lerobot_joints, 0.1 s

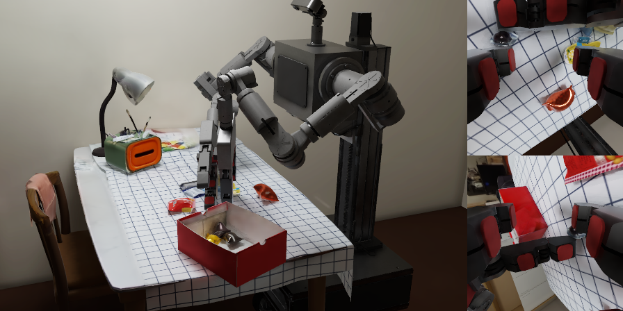R joints -48 63 17 -112 -142 -38 -71, 438 78 71, 32 80 -50, -32 -41 -86, 106. L joints -141 -98 146 -92 -58 105 -54, 340 31 60, -15 -33 -93, -44 -82 36, 106. Camera 943 1740 851, -32 -88 -34, -94 34 0
{"right_j1.pos": -48.2, "right_j2.pos": 62.5, "right_j3.pos": 17.1, "right_j4.pos": -112.2, "right_j5.pos": -142.2, "right_j6.pos": -37.6, "right_j7.pos": -70.7, "right_grip.pos": 100, "left_j1.pos": -140.7, "left_j2.pos": -98.3, "left_j3.pos": 146.1, "left_j4.pos": -91.7, "left_j5.pos": -58.1, "left_j6.pos": 105.4, "left_j7.pos": -54.2, "left_grip.pos": 100}

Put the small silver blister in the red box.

{"right_j1.pos": -48.0, "right_j2.pos": 62.2, "right_j3.pos": 17.2, "right_j4.pos": -111.7, "right_j5.pos": -141.0, "right_j6.pos": -36.7, "right_j7.pos": -71.2, "right_grip.pos": 100, "left_j1.pos": -139.9, "left_j2.pos": -98.2, "left_j3.pos": 146.7, "left_j4.pos": -91.1, "left_j5.pos": -57.3, "left_j6.pos": 104.6, "left_j7.pos": -53.5, "left_grip.pos": 100}
